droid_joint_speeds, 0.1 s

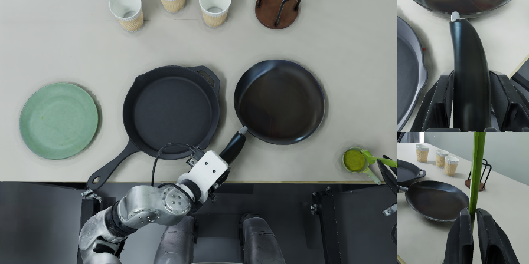R joints 16 -44 -41 1 43 -2 65, 237 -303 164, 85 52 -9, 53 -82 22, 6. L joints -35 31 -29 -36 -80 72 44, 247 -15 66, 54 -54 -65, -71 -71 0, 31. Camera 149 8 865, 20 3 -98, 0 -100 -3

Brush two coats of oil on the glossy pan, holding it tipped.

[-0.18, 0.28, 0.21, 0.38, -0.29, -0.42, 0.16, 1.00, 0.00, 0.00, 0.00, 0.00, 0.00, 0.00, 0.00, 1.00]
